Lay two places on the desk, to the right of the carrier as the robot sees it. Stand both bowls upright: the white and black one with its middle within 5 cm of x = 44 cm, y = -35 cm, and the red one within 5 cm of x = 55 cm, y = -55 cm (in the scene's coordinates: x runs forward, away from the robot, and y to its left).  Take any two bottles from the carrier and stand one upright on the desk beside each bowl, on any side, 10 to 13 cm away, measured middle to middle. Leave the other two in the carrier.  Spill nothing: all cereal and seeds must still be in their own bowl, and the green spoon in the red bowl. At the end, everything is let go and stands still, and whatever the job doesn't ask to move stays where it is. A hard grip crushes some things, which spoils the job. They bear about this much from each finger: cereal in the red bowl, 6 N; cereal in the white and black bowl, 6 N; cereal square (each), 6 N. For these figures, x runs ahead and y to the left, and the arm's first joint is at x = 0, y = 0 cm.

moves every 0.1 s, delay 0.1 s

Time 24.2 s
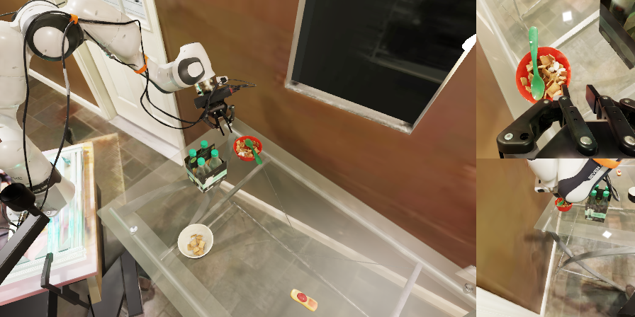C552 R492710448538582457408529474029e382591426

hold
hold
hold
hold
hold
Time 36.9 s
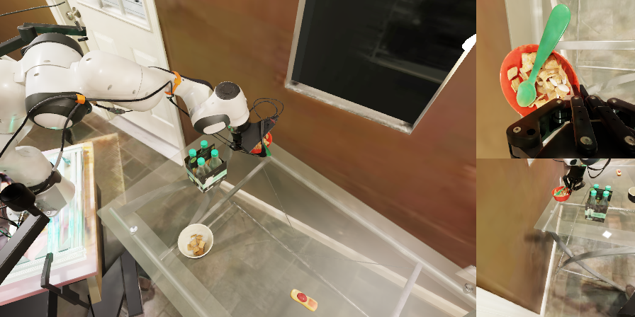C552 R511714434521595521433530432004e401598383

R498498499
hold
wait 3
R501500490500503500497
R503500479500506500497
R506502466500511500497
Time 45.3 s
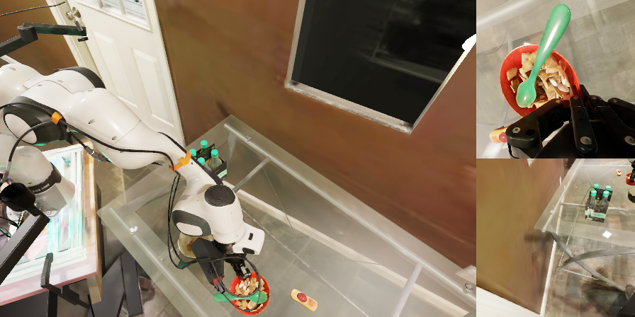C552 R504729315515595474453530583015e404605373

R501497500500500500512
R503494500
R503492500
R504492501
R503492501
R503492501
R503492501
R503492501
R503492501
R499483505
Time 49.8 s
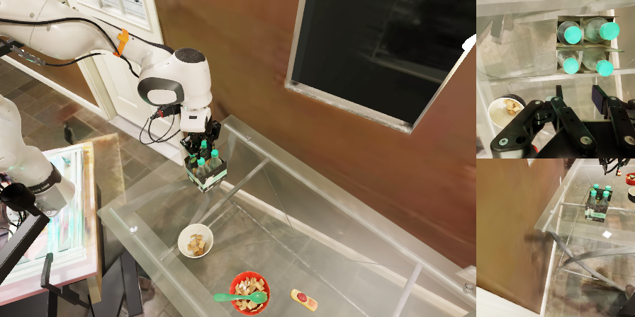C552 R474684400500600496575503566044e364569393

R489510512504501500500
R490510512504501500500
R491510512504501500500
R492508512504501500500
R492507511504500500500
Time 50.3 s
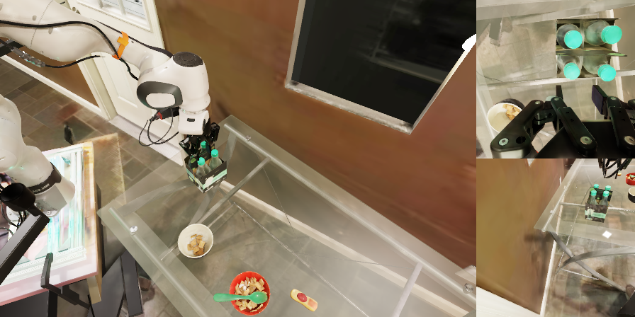C552 R473686401501600496576502565044e364569394

R493505510504500500500
R493504510504500500500
R493503510504500500500
R493503509503500500500
R493503509503500500500
R493503509503500501500
R493503509503500501500
R493503509503499501500
R493503509503499501500
R493503509503499501500
R493503509503499501500
R493503509503499501500
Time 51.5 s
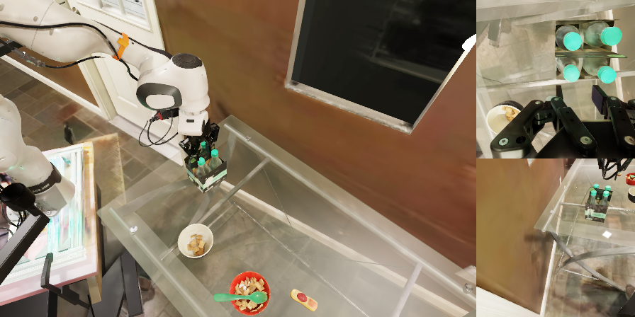C552 R472687402501600497576501565044e364569394

R494502508503499500500
R496501505
R497499502
R498498500
R498498500
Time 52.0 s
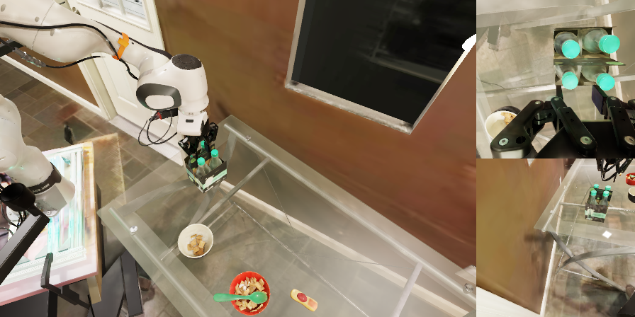C552 R471688404500600499576501565044e364569394

R498498500
R498498500
R499498500
R499497500
R498497500
R498497500
R498497500
R498506498
R497516497
R497523496
R498528495
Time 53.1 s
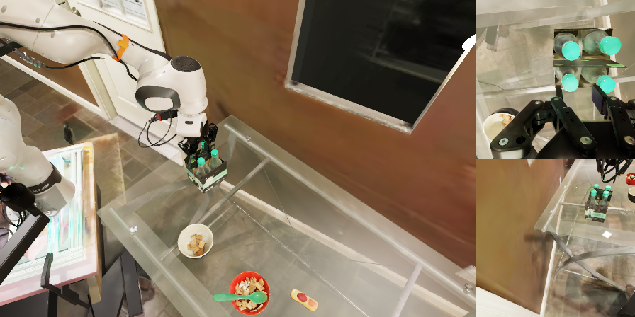C552 R470691404501600500576500565044e364570394

R500528495
R502527496
R503519497500499501460
R504512498500499500460
R504506498500499500460
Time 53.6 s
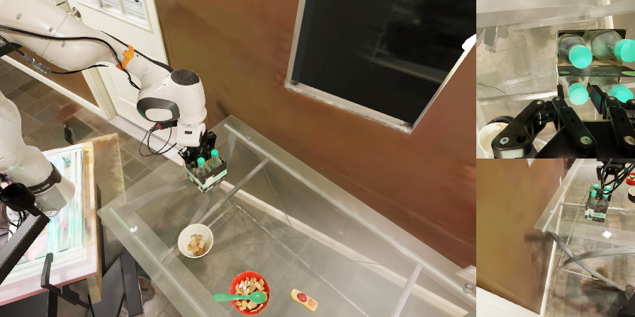C552 R469699403500600500576500565031e367571395

R504502498500499500469
R503502498500499500476
R503502498500499500476
R503502498500499500476
R503502498
R503502498
R503502498
R503502498
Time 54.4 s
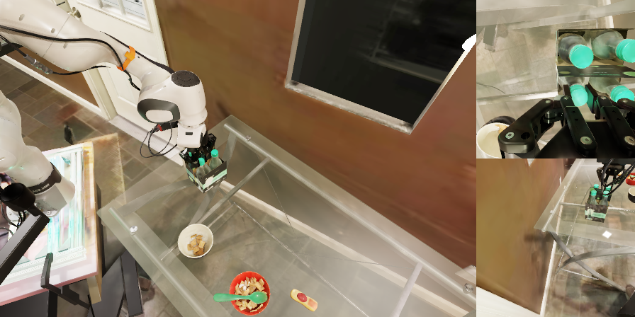C552 R470699403501600500575500566025e368571395

R501494499
R499487499
R497472500
R496457500
R495437499
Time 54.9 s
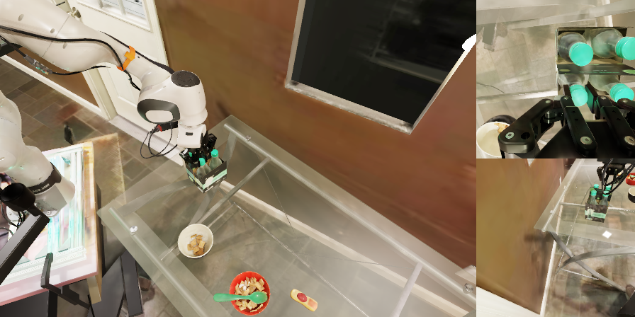C552 R470697403501600500575499566025e366570394

R494422498
R494417497
R494420496
R495437496498502501490
R495454495497503502490
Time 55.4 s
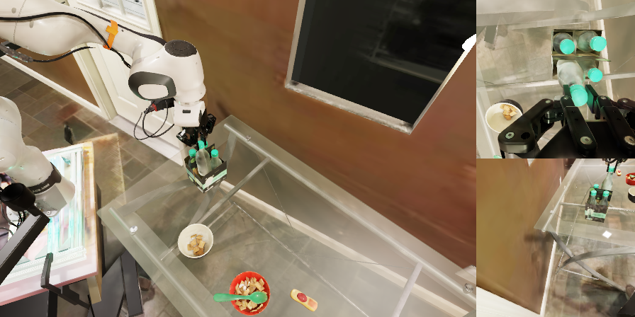C552 R471673404502600503573497568025e358567391

R495472495497503502490
R495483495496503502490
R494489495496503502490
R494490495496503502490
R494490496497503502490
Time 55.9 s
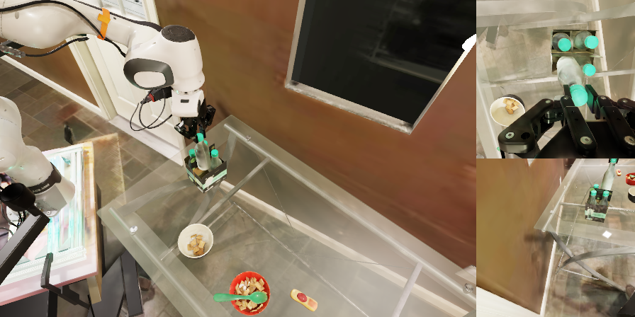C552 R471668404502600502574497568025e355566390

R495490496497503502490
R495490496497503502490
R495489496497503502490
R495489496497503501490
R495489496497503501490
R495489496497503501490
R495489496497503501490
R495489496497503501490
R495490497497502501490
R496492499
R497495500
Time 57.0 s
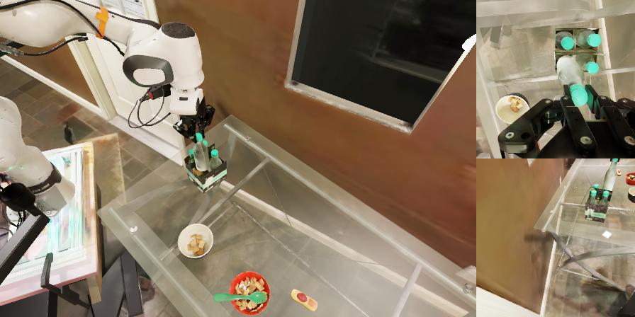C552 R470666403501600500575499566025e355566390

R498498501
hold
hold
hold
hold
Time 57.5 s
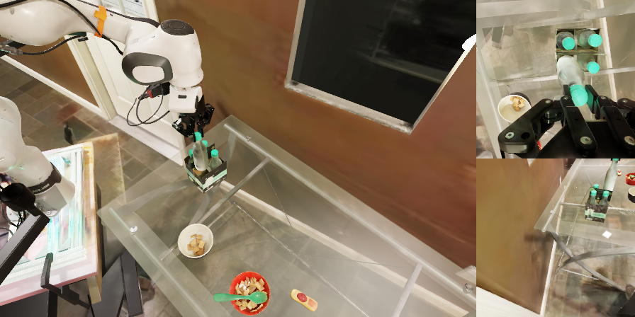C552 R470666403501600499575500566025e354566389

hold
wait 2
R507497486
R513493472
R515493469
R520497462
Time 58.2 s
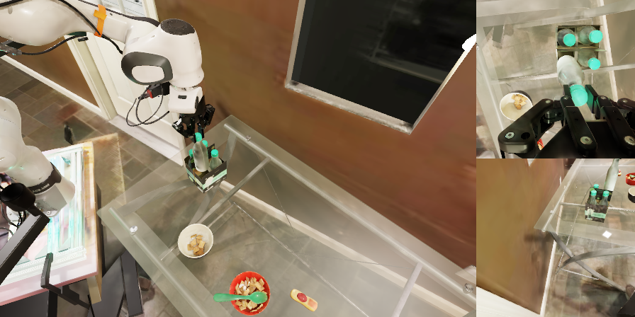C552 R471663398501600499576500564025e355566389

R524502460
R527507459
R530511459501497501490
R531514460502497502490
R531516461502498501490
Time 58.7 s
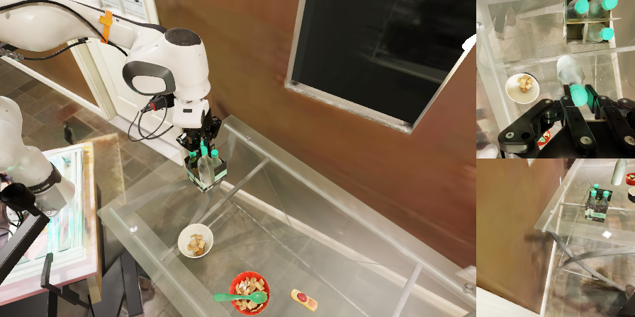C552 R477663384502600498576500564025e359567388

R532518461502498501490
R533519461502498501490
R533519462502497501490
R533520461502497501490
R533522461502497500490
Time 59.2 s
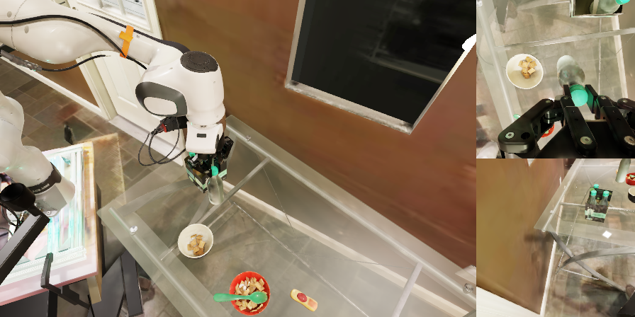C552 R485667369501600498577501564025e369571389

R533522461502498500490
R533524460502498500490
R533525459502498500490
R532526460502498500490
R532528460503498500490
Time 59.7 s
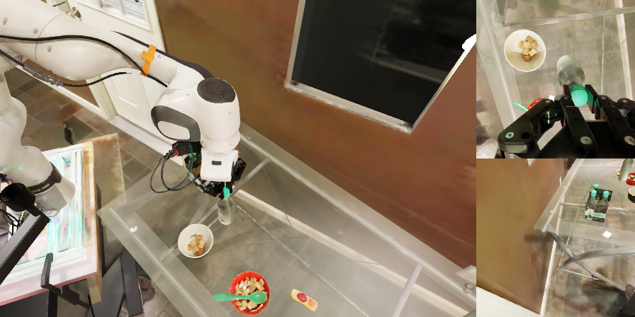C552 R494673353501600497577501564025e381578387

R532530461503497500490
R532531461502497500490
R531536463502497500490
R530539466502498500490
R528540470503498500490
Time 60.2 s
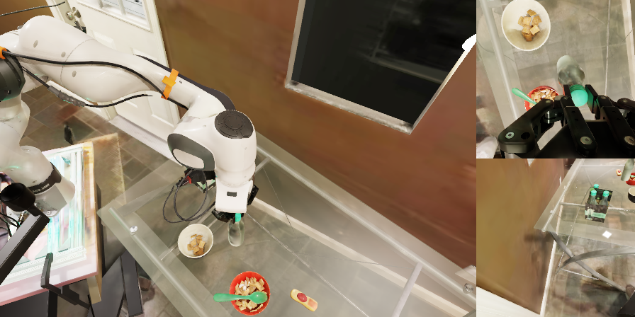C552 R502681339500600497577502564025e392587383

R523533478503498500490
R519532484503497499490
R515530489503497499490
R513528491504498499490
R512527491504498498490
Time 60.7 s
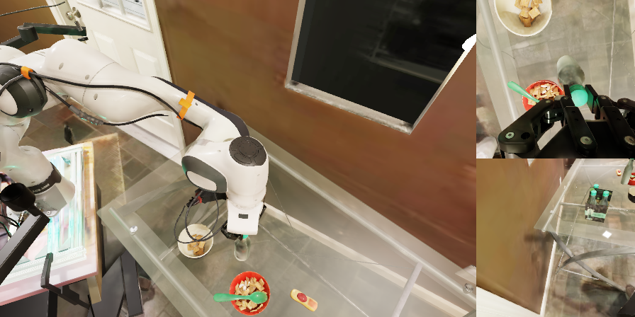C552 R506690333498600497576503565025e398595380

R511522492503498498490
R510520493503498498490
R510519495503498497490
R509520496503498497490
R509521496503498497490
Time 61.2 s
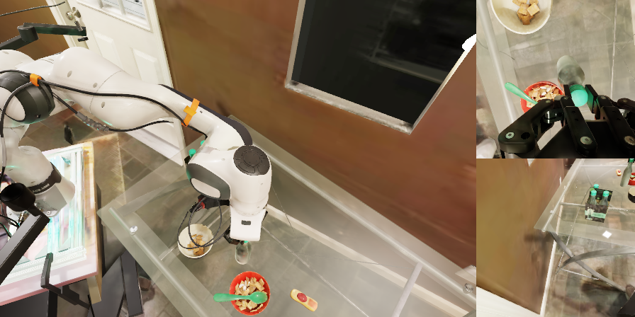C552 R507694332497600497576504565025e400598380

R509521495503498497490
R509521495503498496490
R510518495503498496490
R509515494502498496490
R509513495502499496490
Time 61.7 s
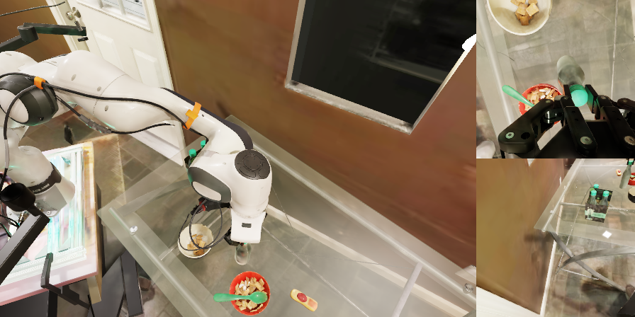C552 R507697333497600498576504565025e401599379

R509512495502499496490
R508512495502499497490
R508512495502499497490
R508512495502499497490
R508512495502499497490
R508512495503499497490
R507511495502498497490
R505508496502499498490
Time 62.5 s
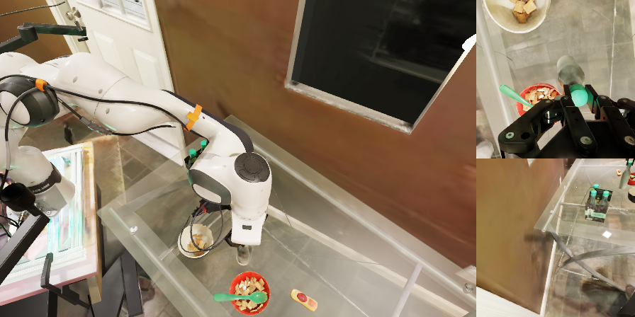C552 R508699332498600499576502565025e402600379

R504504498
R504503500
R504503500
R503503499
R503503499
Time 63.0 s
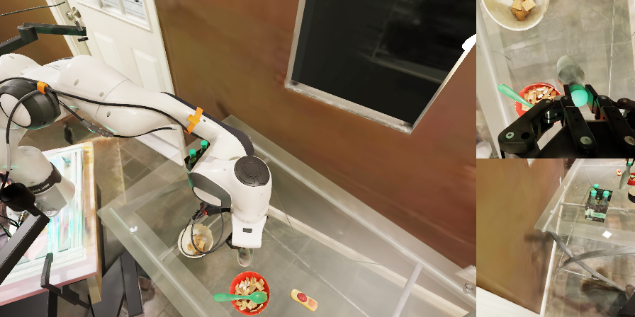C552 R508699332499600499576501565025e402601378

R502503499
R502503499
R502503499
R502503499
R502503499
R502503499
R502503499
R502503500
R501503500
R501503501
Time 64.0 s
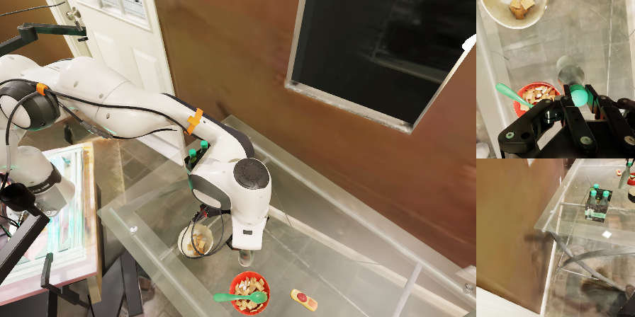C552 R509699331500600500575500566025e402601378

R500503500
R500503500
R500503500
R500503500
R500503500
R500503500499500500519
R500503501500500500519
R499503501500500500519
R499502501500500500512
hold
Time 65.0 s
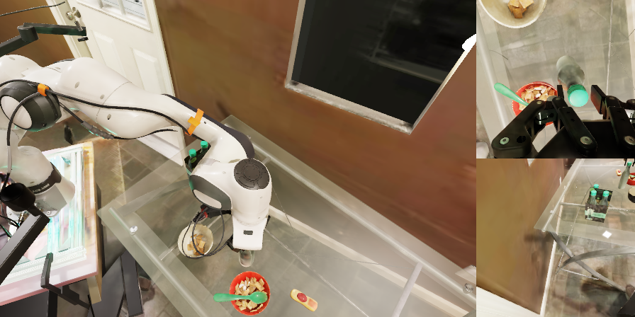C552 R509700331500600500575500566044e402601378

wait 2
R498500500
R498500500
R498500500
R498500500
R498500500
R498489501
R498478501
R496463506
R492449512
R484445529
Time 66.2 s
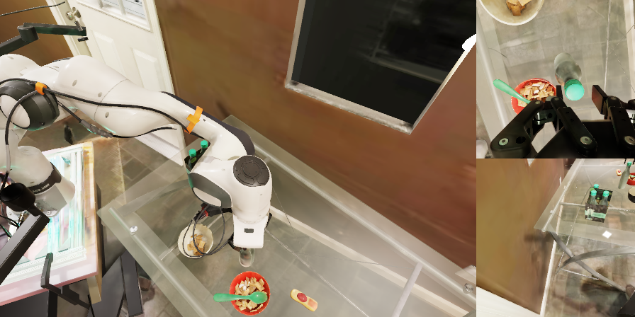C552 R511694332503600500575498566044e400598379

R477445543499500503500
R471457550499501504500
R466468551498502505500
R464478546498502505500
R463484542498503505500
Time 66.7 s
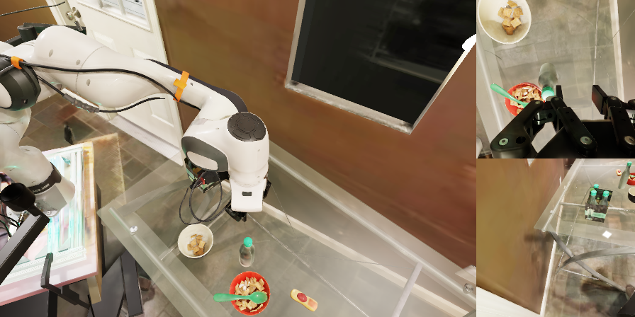C552 R509679349504600501573496568044e393589384

R463486541498503504500
R465487540498503503500
R466488541498503502500
R468489542498503502500
R469490541497503501500
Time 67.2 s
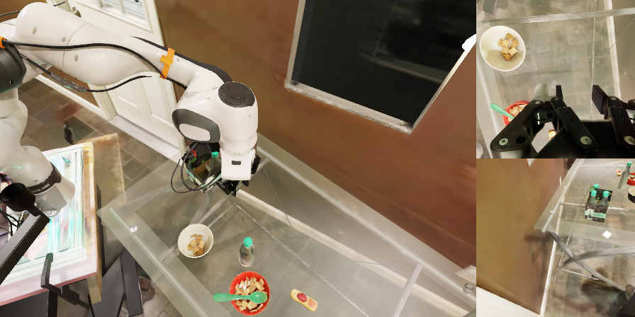C552 R501675365501600502573498568044e386582389

R470492541497503501500
R471494542497503500500
R472495542498503500500
R472496542498502500500
R472497542498502500500
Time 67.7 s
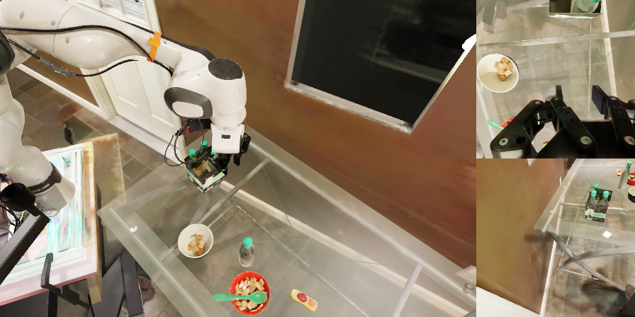C552 R495674383501600502574498568044e378577393

R472498540497502500500
R472501540497503500500
R473504540497503500500
R474506539498503500500
R476512535498503500500
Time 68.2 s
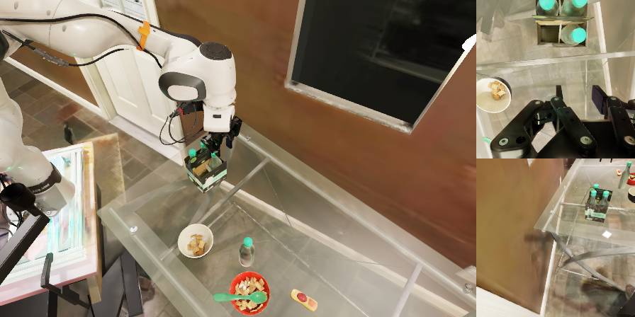C552 R489675400500600502574498568044e374574395

R478515529497502500500
R480517523497502500500
R482515517497502500500
R485511511497503500500
R488509505497503499500
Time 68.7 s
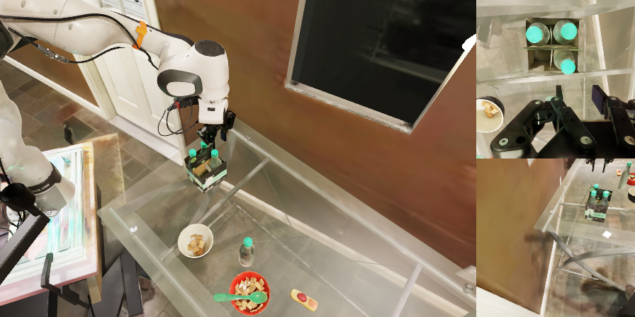C552 R485682411500600502574499568044e372574398

R491509502497502499500
R492509500497502499500
R492509499497502500500
R493509499497502500500
R494510500497502500500
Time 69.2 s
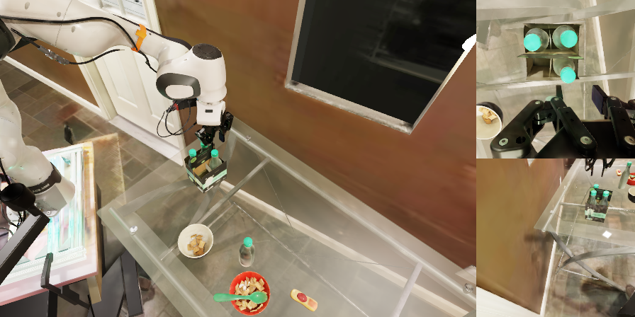C552 R483685412500600502574499567044e372574398

R495511500497502500500
R496509500497502500500
R496506499497502500500
R497504499498502500500
R497502499498503500500
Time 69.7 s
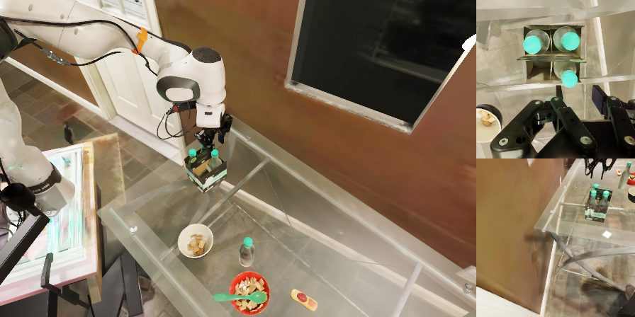C552 R483687412500600502574499568044e373574398

R496502499498503500500
R496502499498502500500
R496502499498502500500
R496502499498502500500
R496502499498502500500
R496502499498502500500
R497501499498502500500
R497501499498502500500
R498500498
R498500498
R498499497
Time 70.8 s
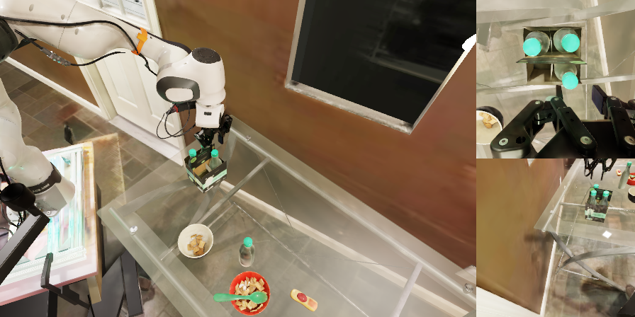C552 R482688413500600501575499566044e373574399

R498499497
R498499498
R498499498
R498499498
R498499498
R498499498
R499499498
R499499498
R499499498
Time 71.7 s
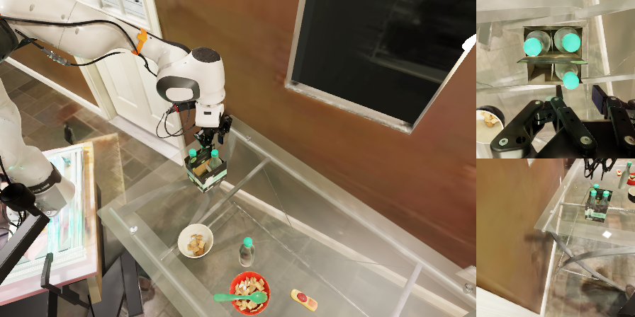C552 R482688412500600500575500566044e373574399

R499499498
R499499498
R499508498
R498517498
R498524499
R499529499
R501529501
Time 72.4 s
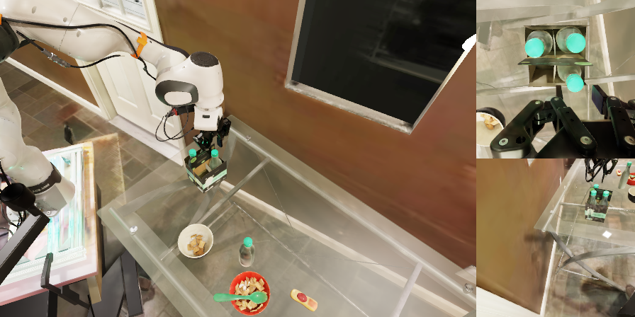C552 R481693411500600499575500566044e373574399

R503528502
R503520503501500500460
R504512504501500500460
R503506504502500500460
R503503504502500500469
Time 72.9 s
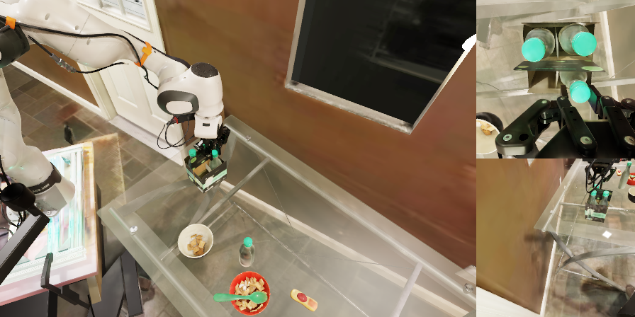C552 R481699411501600498575501566025e376576400

R502503504502501500475
R502503504502501500476
R502502504502501501476
R502502504
R502502504
R502502504
R502502504
R500495504
R499488503
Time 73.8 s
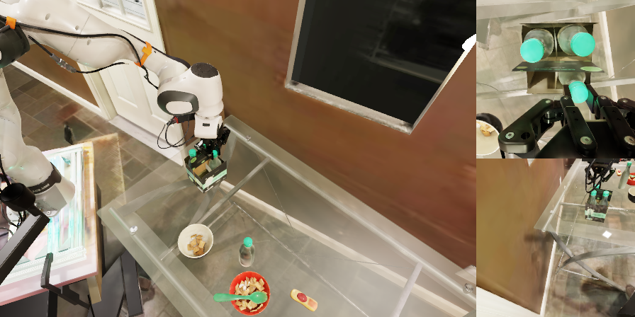C552 R481699411501600499576500565025e375576400

R497473502
R496458501
R496438501
R496423500
R497420498
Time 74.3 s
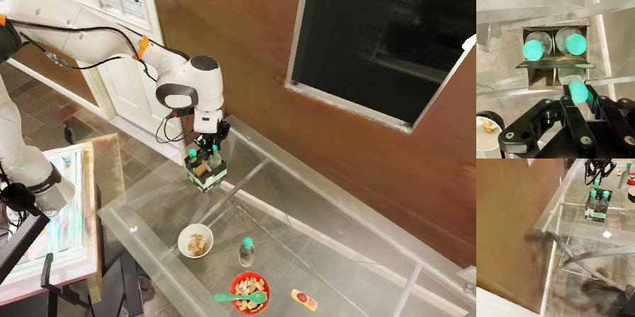C552 R481688412500600501576499565025e372574398

R498422498
R499440497
R499456497
R498474496497499501490
R498486496497499501490
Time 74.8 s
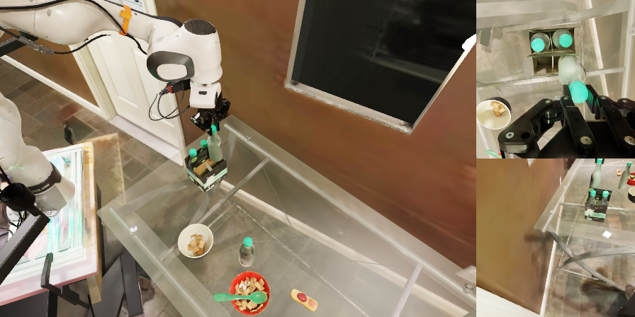C552 R482668413501600502576497565025e365570395

R498491495497499501490
R498492495497500501490
R498492495497500501490
R498492495497500501490
R498492495497500501490
R498492495497499501490
R498492496
R499492496
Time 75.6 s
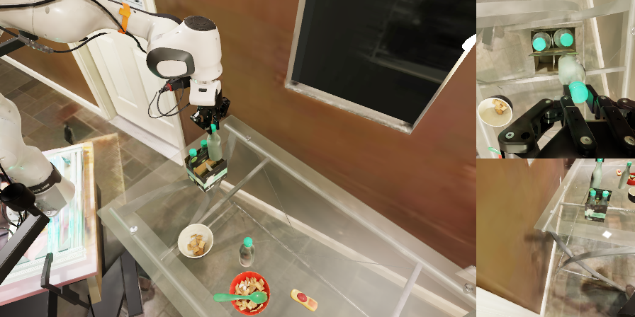C552 R482668413501600501576499565025e365570395

R499493496
R499493496
R499493497
R499493497
R499493497
R499493496
R499493496
R499493497
R499494498
R499495498
